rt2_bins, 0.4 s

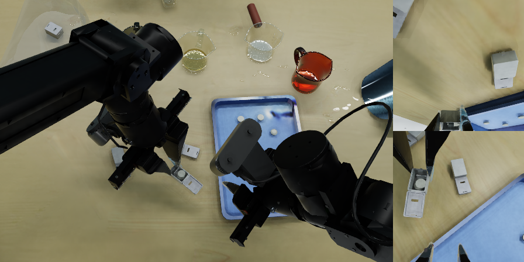R 204 -69 65, 40 56 -73, 81 -58 0, 20. L 229 23 49, -26 -35 -90, 82 -57 -1, 18. Camera 2 12 711, 40 -4 -92, 0 -100 4

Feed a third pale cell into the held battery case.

0 124 100 118 128 128 128 197 128 128 128 128 128 128 234
